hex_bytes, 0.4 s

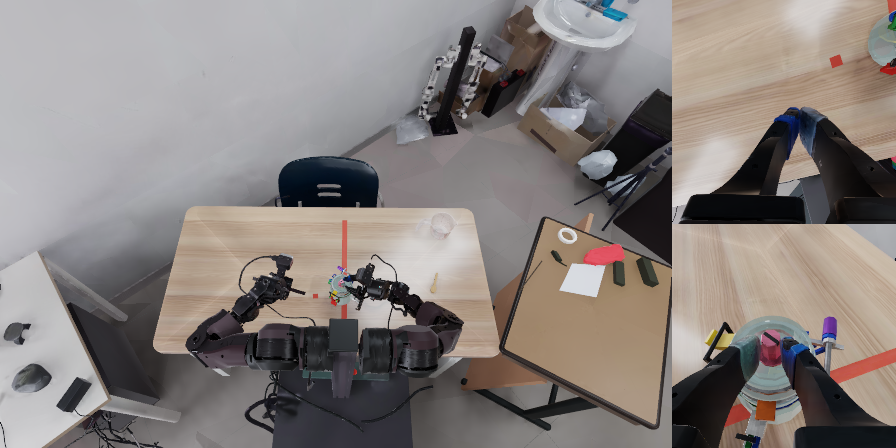R 29 1211 493, -89 32 33, 35 0 94, 14. L -161 1152 460, 12 91 41, 96 0 -29, 0. Camera 1337, 0 86 51, 100 0 0

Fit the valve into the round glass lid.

8047E58155147FA8E1DFF800800800800800800FFF
